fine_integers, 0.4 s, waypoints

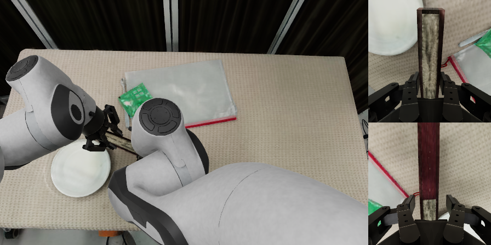R 374 80 118, 6 18 -98, -94 35 1, 51. L 411 175 109, -12 -32 -94, 94 -35 0, 31. Camera 188 -16 860, 35 -1 -94, 3 -100 2
37380,7975,11843,-17010,24490,1720,5110,41125,17462,10850,23913,16653,-4227,3131

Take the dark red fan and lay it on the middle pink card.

37820,8468,10376,-16894,24404,1723,5128,41173,17477,10776,23943,16605,-4269,41
